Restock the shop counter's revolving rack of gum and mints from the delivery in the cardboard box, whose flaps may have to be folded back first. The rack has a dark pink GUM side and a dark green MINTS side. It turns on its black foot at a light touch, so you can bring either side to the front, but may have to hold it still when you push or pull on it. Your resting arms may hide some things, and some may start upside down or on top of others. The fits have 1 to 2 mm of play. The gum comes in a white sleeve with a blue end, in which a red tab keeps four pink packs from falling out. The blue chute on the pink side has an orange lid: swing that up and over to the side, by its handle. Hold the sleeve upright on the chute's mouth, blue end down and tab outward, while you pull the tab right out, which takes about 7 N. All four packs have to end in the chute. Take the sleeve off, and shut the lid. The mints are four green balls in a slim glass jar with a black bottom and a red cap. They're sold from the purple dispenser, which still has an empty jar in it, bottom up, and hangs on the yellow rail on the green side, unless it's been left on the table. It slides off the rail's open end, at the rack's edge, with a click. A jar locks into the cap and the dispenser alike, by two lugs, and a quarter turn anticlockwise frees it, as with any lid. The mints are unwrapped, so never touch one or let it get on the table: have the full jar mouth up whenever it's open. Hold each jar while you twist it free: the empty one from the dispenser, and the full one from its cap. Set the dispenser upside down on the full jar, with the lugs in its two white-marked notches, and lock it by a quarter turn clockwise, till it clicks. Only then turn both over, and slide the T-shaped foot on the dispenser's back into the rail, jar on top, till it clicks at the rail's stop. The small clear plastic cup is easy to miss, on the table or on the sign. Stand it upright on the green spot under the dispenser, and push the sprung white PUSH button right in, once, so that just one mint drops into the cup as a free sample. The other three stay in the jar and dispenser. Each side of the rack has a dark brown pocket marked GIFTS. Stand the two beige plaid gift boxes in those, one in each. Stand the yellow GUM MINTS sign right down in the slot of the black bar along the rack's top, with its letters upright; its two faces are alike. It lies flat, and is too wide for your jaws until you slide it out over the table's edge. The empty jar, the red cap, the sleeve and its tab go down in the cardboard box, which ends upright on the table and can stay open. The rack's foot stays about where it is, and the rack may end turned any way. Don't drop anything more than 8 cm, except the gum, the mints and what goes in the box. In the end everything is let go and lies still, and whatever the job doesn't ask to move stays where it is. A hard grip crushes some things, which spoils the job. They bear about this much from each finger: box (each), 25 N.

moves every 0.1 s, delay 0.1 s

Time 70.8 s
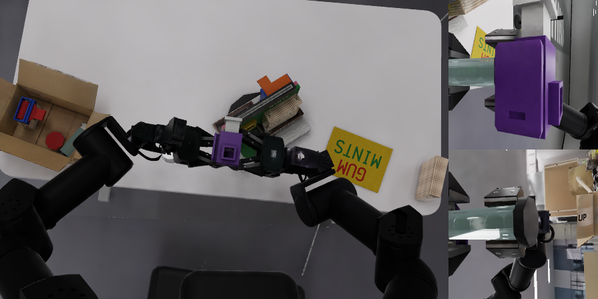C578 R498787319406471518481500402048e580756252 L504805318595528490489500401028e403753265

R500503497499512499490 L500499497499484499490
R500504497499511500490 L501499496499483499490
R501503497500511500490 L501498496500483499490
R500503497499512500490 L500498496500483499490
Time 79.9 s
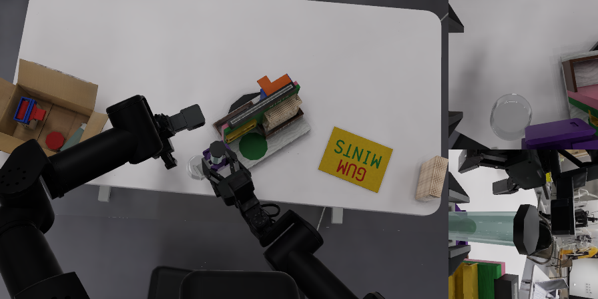C578 R492824322450529582585499552048e570774216 L461839329510599504537500407086e409742280

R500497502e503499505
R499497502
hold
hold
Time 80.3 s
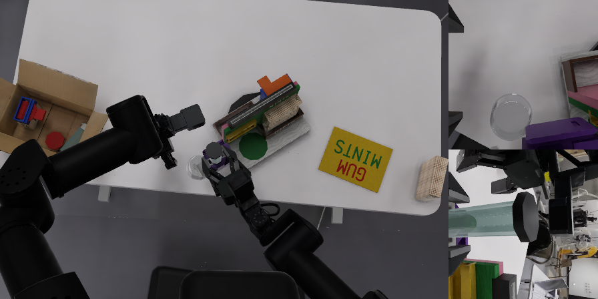C578 R492824322450528582586499552048e570774217 L461839329510599504537500407086e409742280

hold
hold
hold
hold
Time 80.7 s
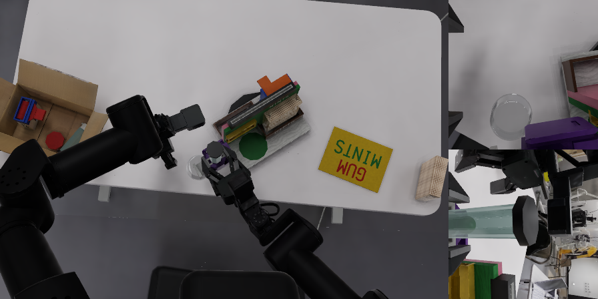C578 R491823322450528582586500552048e570774217 L461839329510599504537500407086e409742280

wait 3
R504499500501499500490
R508499501502498500490
R509500502
R508500504
R506499505
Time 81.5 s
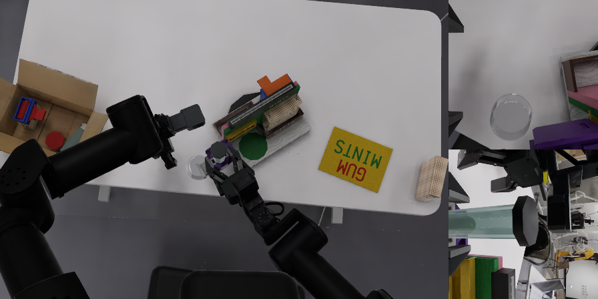C578 R494823323449527582585499553048e572773217 L461839329510599504537500407086e409742280

R507499505
R507500504
R507500504
R504500503
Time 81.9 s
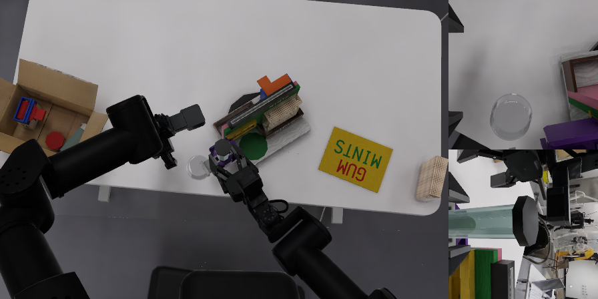C578 R496823324449527582585499553048e573773218 L461839329510599504537500407086e409742280

R502500502
hold
hold
R509499506
R517499512
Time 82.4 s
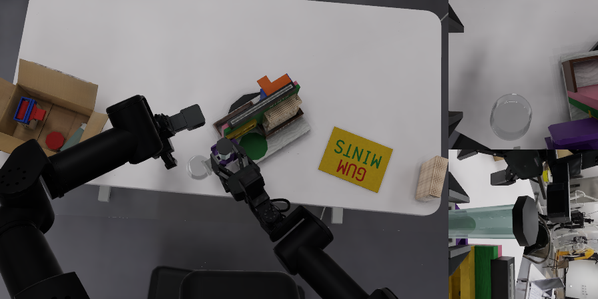C578 R497823325448527581584499554048e574772218 L461839329510599504537500407086e409742280

R523499515
R522499515
R520500514 L513500493500505500500
R519500513 L525500487500510500500
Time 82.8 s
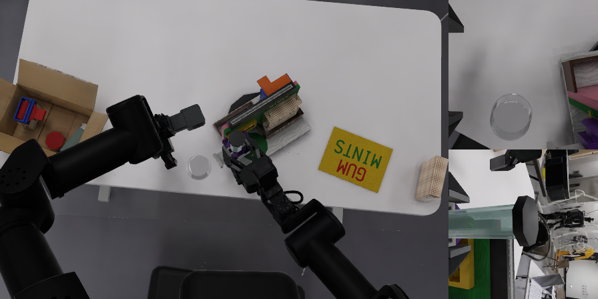C578 R506823330449527582585499553048e576771220 L462839329509599504535501406086e410742281

R514499509 L532500483499512499500
R510499506 L528499486500510500500
R508499506 L521499490500507500500
R507499506 L518499492500506500500
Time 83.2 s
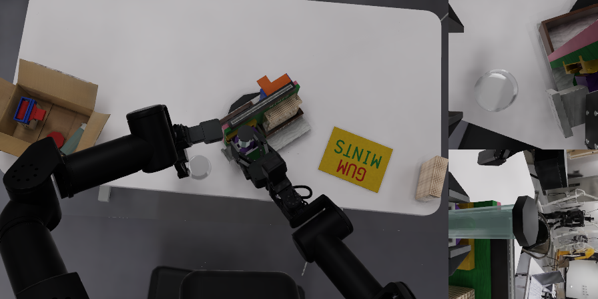C578 R510823333449527582584499554048e578771221 L474839322510599502520500402086e414742282

R505499504 L514500493500506500500
R505499503 L513500493500505500500
R504499503 L510500495500503500500
R504499503 L509499496500503500500
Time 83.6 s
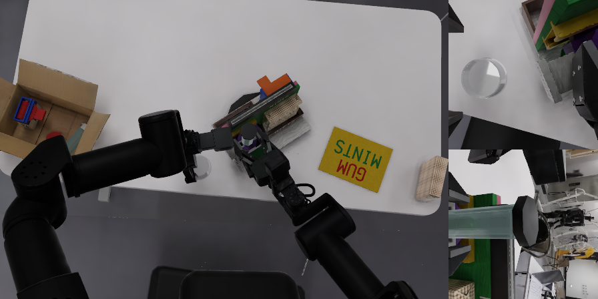C578 R511823333448527581584499554048e578771222 L478839320510599501515500401086e416743283

R504499504 L507500497500503500500
R505499504 L507500496500503500500
R505499504 L505500497
R503499502 L503500499
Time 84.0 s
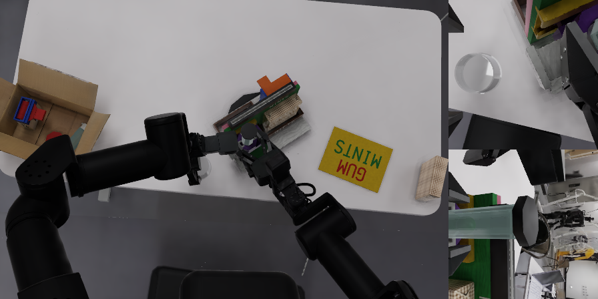C578 R511823333448527581584499554048e578771222 L480839319510599501511500401086e417743284

R501499501
hold
R501499501
R501499502
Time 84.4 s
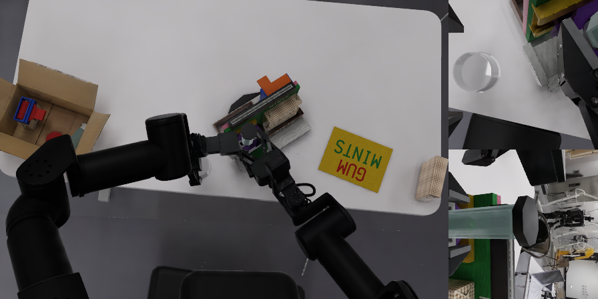C578 R511823333449527581584499554048e578771222 L480839319510599501511500401086e417743284

R501499502
R502499501
R502499502
R501499502
R501499501
R501499501
R501499501
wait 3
R501500501501500501517 L502510500
R501500501501500501517 L503521501
R501500501500500500515 L502527498
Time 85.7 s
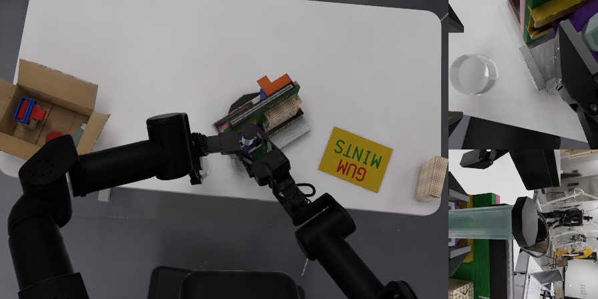C578 R512822334449525583585499553060e578771222 L481842320511599502511501401086e419744283

R497503497499499500505 L501527497
R503502488 L501520497
R508500481 L501513497
R509500481 L501508498
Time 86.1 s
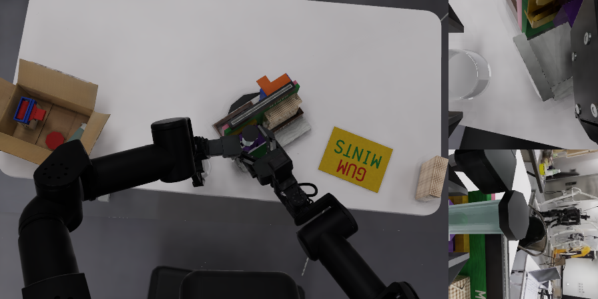C578 R514820331449525582585499553064e580770220 L482850320510599502511500401086e423747282

R507501484 L500505498
R506501487 L500503497
R505501489 L500501498
R504501491 L500501498
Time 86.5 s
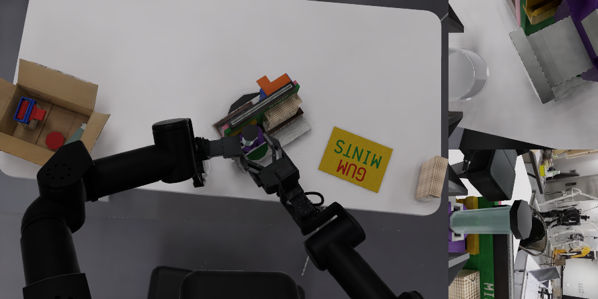C578 R516819327449525582585499553064e584769216 L482851320510599501511500401086e424748282

R504501491 L500501498
R504502491 L500501498
R504502491
R503502492
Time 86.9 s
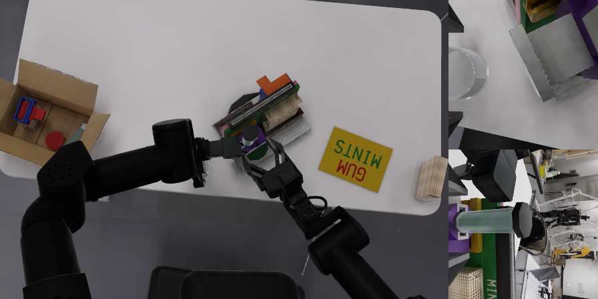C578 R517819325449525582585499553064e586768214 L482851319510599501511500401086e424748282

R501502495 L500500500500500500460
R500503497 L500500500500500499460
R500503497 L500500500500500499460
R500503497 L500500500500500500460
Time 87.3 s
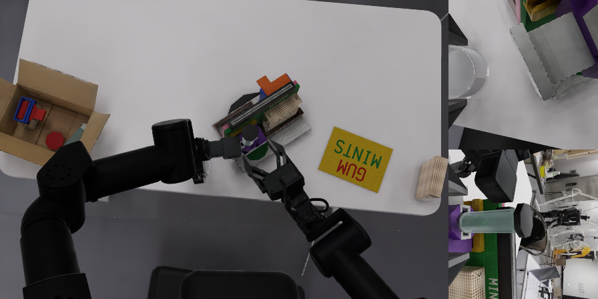C578 R518819324449525582585499553064e587768213 L482851319511599501511500401061e423748282

R500503498 L500500500500500500460
R500502498 L500500500500500500460
hold
hold
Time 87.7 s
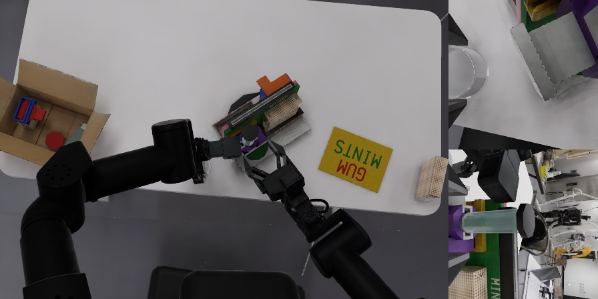C578 R518819323449525582585499553064e587768213 L482851319510599501511500401061e423748282

hold
hold
R498499497495501505522 L500485500
R496497494490502511522 L500470500
R498497495494502508515 L501475504
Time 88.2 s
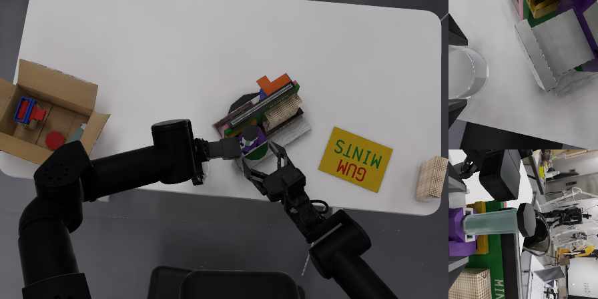C578 R517819322448527581585510552083e587768212 L482846318510600500511499401061e420746282

R498498495493502508500 L501479505502498493490
R497498493489503512500 L500478501502497487490
R497495492488503514500 L499479500502496484490
R497496491488503514500 L499483498502495482490
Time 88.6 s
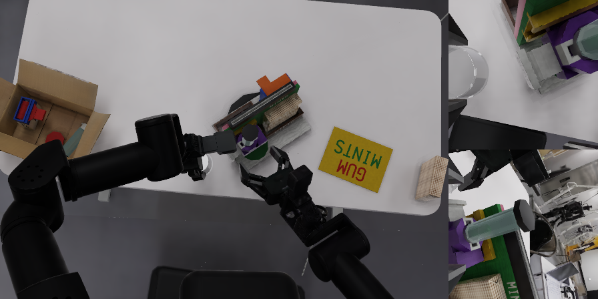C578 R516818320446529579583531546086e587768209 L483837319526596504514500401061e410744279

R497497492488503514500 L500486497502494482490
R496497492488502514500 L500489496502494482490
R497496492488502514500 L502490494502495482490
R497496492488503513500 L501491493502495483490
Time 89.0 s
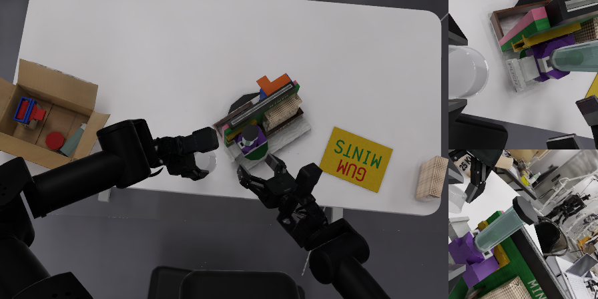C578 R514816316442530576575556535086e587768206 L485831319552585510521498402061e398743271

R497497492488503513500 L504491493502495482490
R496496491488503514500 L505492493502495482490
R496496492488503514500 L504495493501495482490
R496496492488503514500 L504495493501495482490
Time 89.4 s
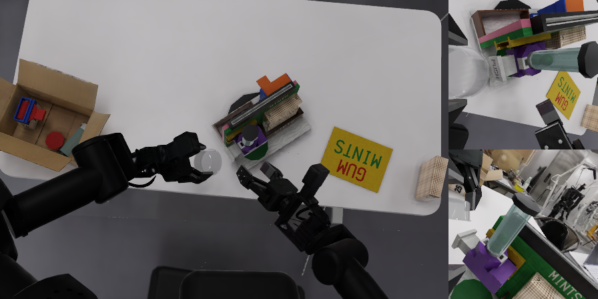C578 R513815313439531573562576520086e587768203 L489825317573567516526495404061e392745262

R496496492488503514500 L505496493501495483490
R496496492488503514500 L506496493501495483490
R496496492488503514500 L507496492502495482490e506520479
R495496492488503514500 L508497491502495482490e510522479
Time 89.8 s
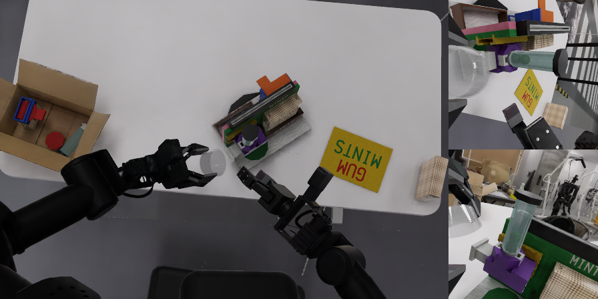C578 R511813309436530571544590502086e587768200 L492821315587544523531490405061e392750255

R495496492488503514500 L509498490501495482490
R495496492488502515500 L509497492501495482490
R496496492488502515500 L509496493501495482490
R497497493488503514500e491503490 L509496493501495482490
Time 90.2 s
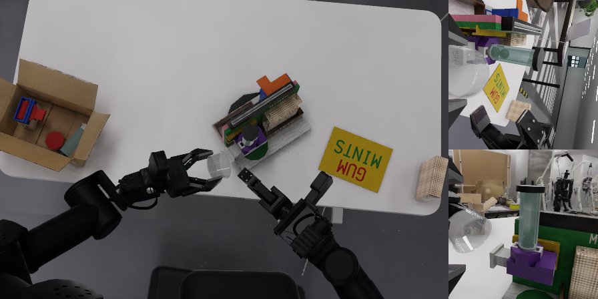C578 R509812306432527568523596485086e585768197 L496818312593518530533484407061e398758249

R498499495493502507500e491503492 L506499495500497490490
L506500496500498491490
L505495498502497488490
R498499501 L506497496501497489490
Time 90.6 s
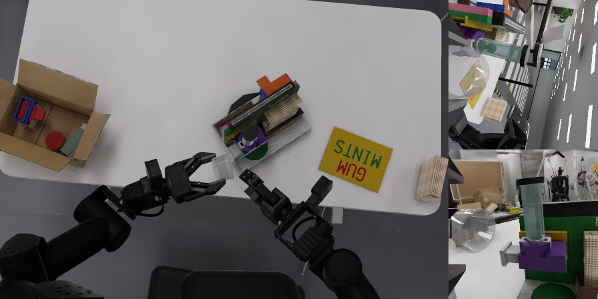C578 R509812305431527568516596478086e584768195 L498816311594501534534479408061e406765245

R498499500 L504500498500498494490
L503499499500498494490
L503495498501498491490
L505496497501497490490
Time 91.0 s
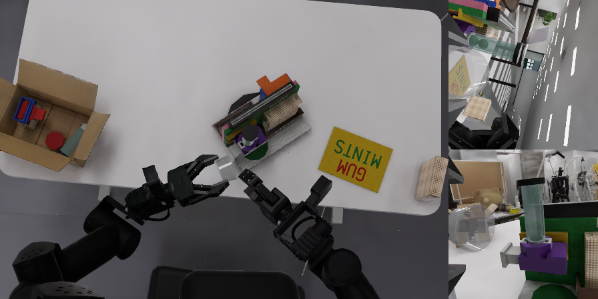C578 R509811305431527568516596479086e583769195 L499814310592488537534476409061e413769242

L504497498501497492490
L503500499500499496490
hold
hold
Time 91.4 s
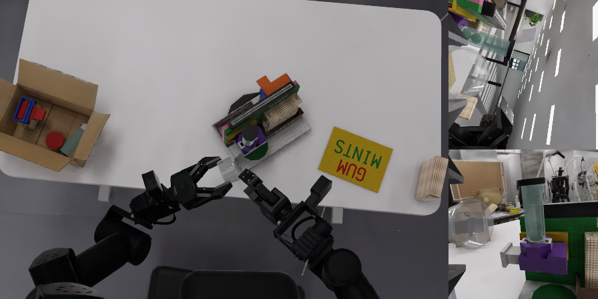C578 R508811305431527568516596479086e583769195 L500813309591483538533474409061e418771241

hold
hold
R494502507
R488505512501501499500
R488503512
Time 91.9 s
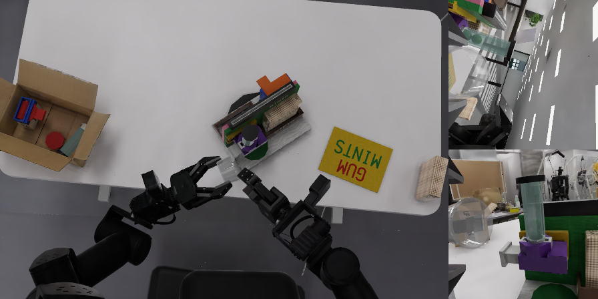C578 R506813307432527568517596479086e581770197 L500813309591483539534474409061e418771241

R490502510
R493502510
R493502509501500499500
R494502507
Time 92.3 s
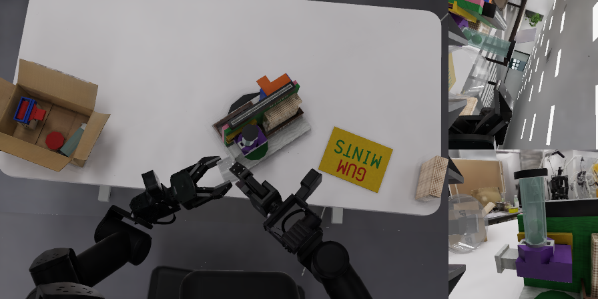C578 R503814310432527568518596479086e578771200 L500813309591483539534474409061e418771241

R495501506
R495501506
R495501507
R496501506
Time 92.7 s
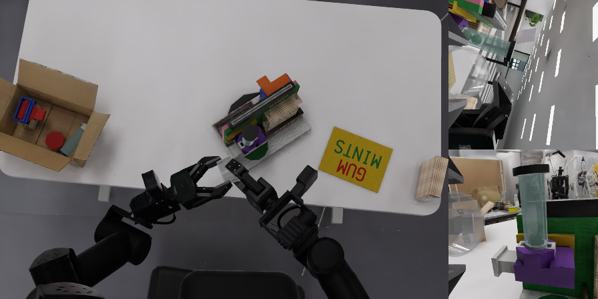C578 R501814312432527568518596480086e576772202 L500813309591483539534474409061e418771241

R498501504500501499460
R500500503500501499460
R500499501500500500460
R500499501500500500460
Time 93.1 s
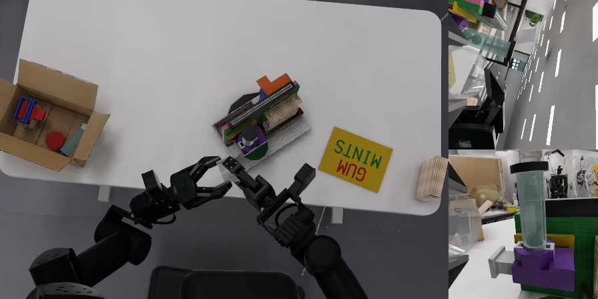C578 R500815313433528569519596479068e575773203 L500813309591483539534474409061e418771241

R500499501500500500460
R500499501500500500460
hold
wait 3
R504504501503500494490 L500500499500500500520
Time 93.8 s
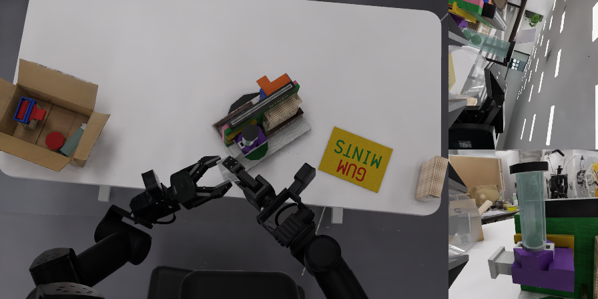C578 R500815313433528569519596479068e576772203 L500813309591483539534474410061e418771241

R507508502506500487490 L500500499500500500520
R511511502507500484490 L500500499500500500516
R510509501507500484490 L500500499500500500505
R511508502507500483490 L489502494
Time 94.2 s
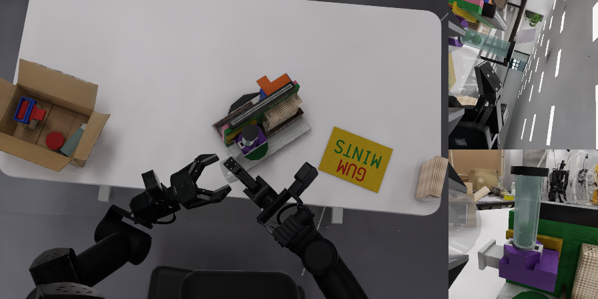C578 R504818314440535572539591488068e577772203 L500813309591483539534474409080e417771240

R511507501507499484490 L478504489
R512507502507500484490 L471507488498497502460
R512507502507500483490 L470507488497495503460
R511506501507499483490 L474506490496491506460
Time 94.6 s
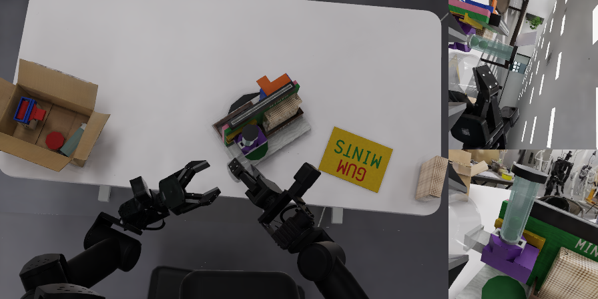C578 R509821315449542575561579496068e579771203 L490815305590485542537473411049e411769237

R512506502507500484490 L478507493494488508460
R512507503507500484490 L481505493493488509462
R511508502507500484490 L482505494492487509477
R511509502507500483490 L484503497493487509495
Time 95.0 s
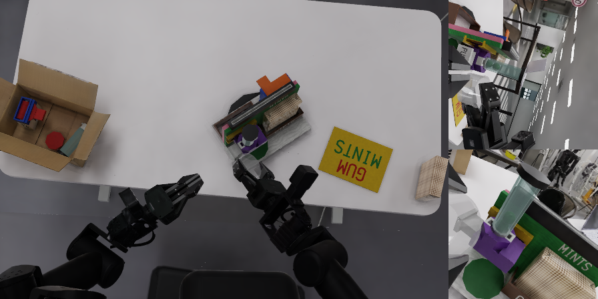C578 R513823316460545580578562504068e580771203 L482817305580501560558472423000e400764232

R510511501507500483490 L485504499493487509500
R509512501507499484490 L485503502493487509500
R509514501506499484490 L486503503493487509500
R508516501507500483490 L488502504493487509500
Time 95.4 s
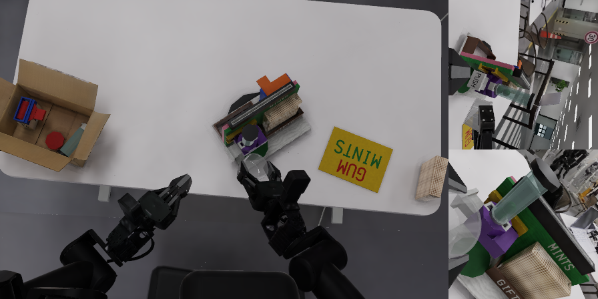C578 R518827317471546584591540509068e579771204 L476819306565519574576475440000e392758229

R506518501507500484490 L488502505493487509500
R504522500506500484490 L488501506494487509500e494494494
R504523501507500484490 L489501507494487509500e496497495
R501524500506500485490 L490501506494488507500
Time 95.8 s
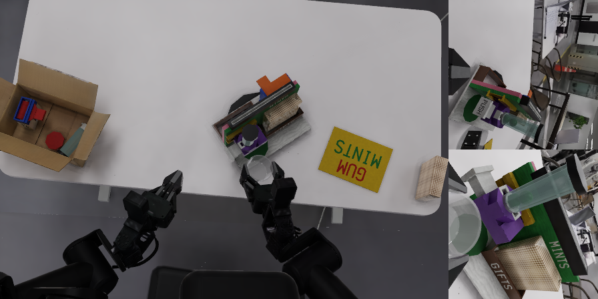C578 R520835317483542589598515512068e576773207 L470821309545534583589483459000e389755228

R501523500504500487490 L492500506495490506500
R500519500504500490490 L493500505496492505500
R500511501502500495490 L497499503498496503500
R499505499 L494500505497494504500
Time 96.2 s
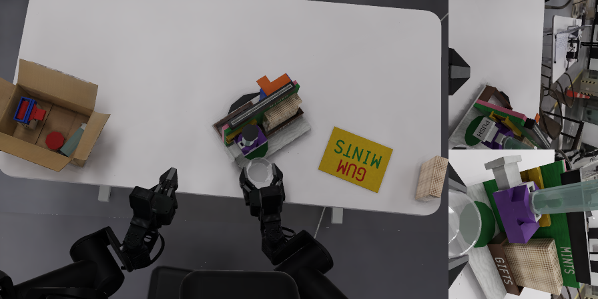C578 R521842317489540591599500512068e571774209 L468822310533542585595488470000e388755228

L491501506496491506500
L494498507497491505500
L498498504498495502500
L498499504498496502500
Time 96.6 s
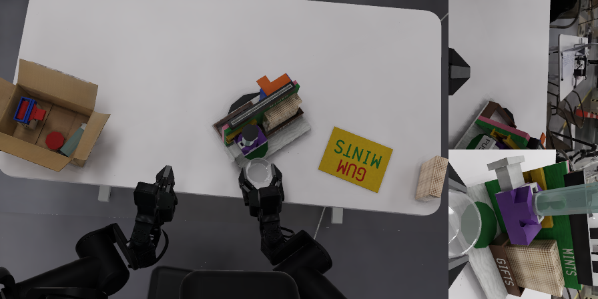C578 R520842317489540591599500512068e570774210 L465822312520548585598493481000e389756229

L494501504497494504500
L494499505497493504500
L495499504497493504500
Re503499505 L498498503499496502500
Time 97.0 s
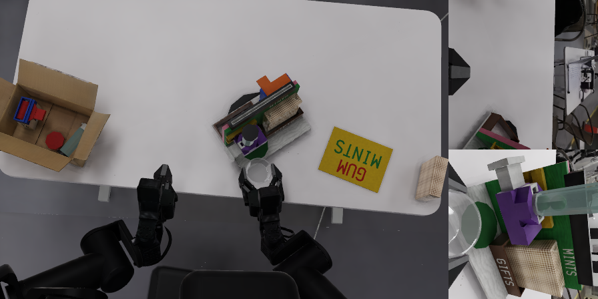C578 R520842317489540591599500512068e570774210 L462823313508553584600500491000e390757230

Re503499505 L501498503
L500499502
L499499502
L499499502
